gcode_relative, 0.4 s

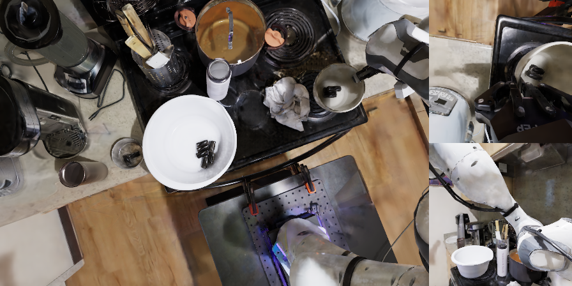R 423 -350 116, -2 13 -99, -11 99 13, 7. Camera 351 167 916, 6 -3 -100, -37 -93 0

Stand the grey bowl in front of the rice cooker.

G91 G1 X1.5 Y-44.3 Z-0.1 A0.0 B0.0 C-2.7 S0.4
